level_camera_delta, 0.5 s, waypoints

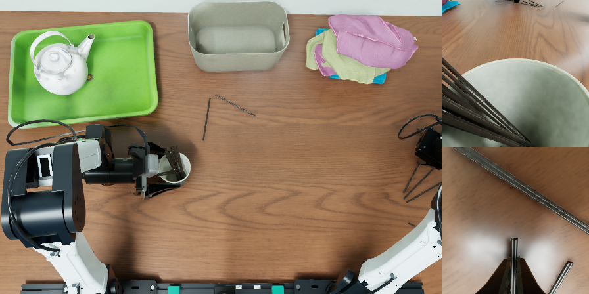R 539 890 278, 0 100 1, 83 0 -56, 3. L -81 840 230, 97 23 7, 7 0 -100, 66. Camera 904, 3 94 33, 100 -3 0

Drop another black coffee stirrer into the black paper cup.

R496450498510492501497 L500500500500500500499
